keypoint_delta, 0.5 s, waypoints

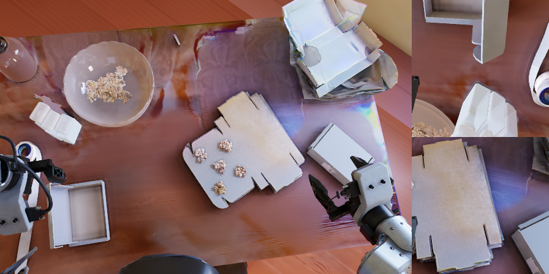R 278 652 86, -32 58 75, 92 2 38, 82. L -257 704 67, 12 99 0, -98 12 -15, 82. Camera 858, 7 97 21, 100 -7 0

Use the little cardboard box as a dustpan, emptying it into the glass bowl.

L507554516536494471476501462
